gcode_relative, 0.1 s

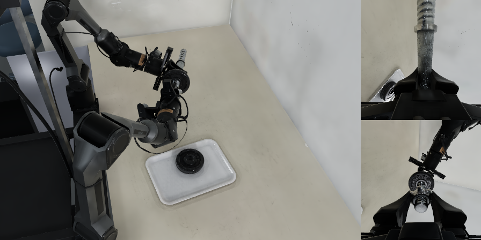R 287 76 223, 35 91 -22, -4 25 97, 46. L 346 191 191, 88 -36 -32, 37 8 93, 22. Camera 98 -745 994, 17 66 -73, 97 -25 0

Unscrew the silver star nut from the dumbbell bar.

T1 G91 G1 X0.1 Y-0.3 Z0.7 A-4.5 B-10.5 C3.1 S39.8
T2 G91 G1 X0.0 Y0.0 Z0.0 A-0.2 B0.0 C0.1 S0.0
